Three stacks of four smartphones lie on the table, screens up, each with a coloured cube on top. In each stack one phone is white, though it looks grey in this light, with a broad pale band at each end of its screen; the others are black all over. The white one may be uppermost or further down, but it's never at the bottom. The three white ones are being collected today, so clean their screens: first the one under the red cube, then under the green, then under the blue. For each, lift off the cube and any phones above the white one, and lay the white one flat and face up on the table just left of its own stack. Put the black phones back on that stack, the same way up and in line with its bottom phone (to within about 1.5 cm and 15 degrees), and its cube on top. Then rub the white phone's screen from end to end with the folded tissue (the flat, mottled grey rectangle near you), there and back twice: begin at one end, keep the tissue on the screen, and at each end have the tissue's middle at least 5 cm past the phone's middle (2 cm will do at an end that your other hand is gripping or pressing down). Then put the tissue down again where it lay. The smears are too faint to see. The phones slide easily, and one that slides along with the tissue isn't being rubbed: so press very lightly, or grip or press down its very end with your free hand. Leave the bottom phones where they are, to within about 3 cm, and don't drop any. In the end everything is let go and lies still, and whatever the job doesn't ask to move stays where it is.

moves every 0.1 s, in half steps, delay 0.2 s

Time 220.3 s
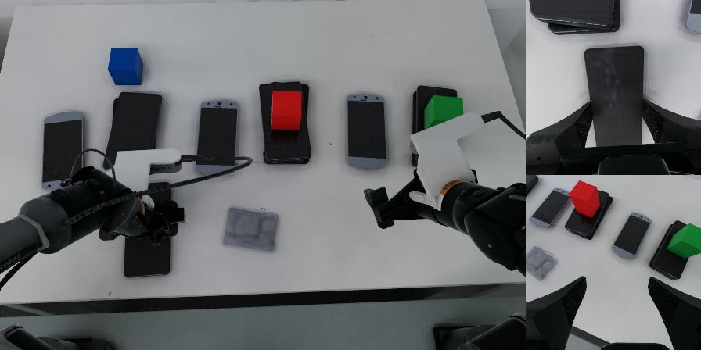C566 R546653317479583552592499539093 L449678308498599514600501506073

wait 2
L500474503
L500450503
L496424530
L490410555
L484430578
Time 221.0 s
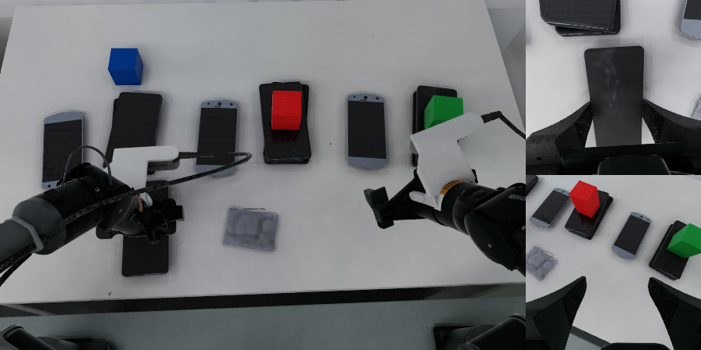C566 R546653317479583552592499539093 L449674308498599513600501508073

L481456583
L480480585
L480490585
L481490589
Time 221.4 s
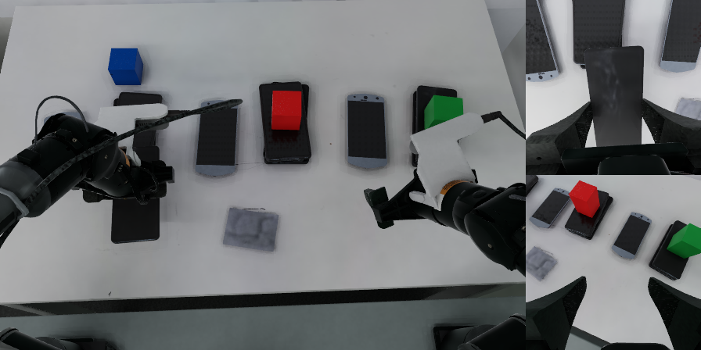C566 R546653317479583552592499539093 L447664318499599514600500508073

L481486589
L481484589
L481482589
L481480589
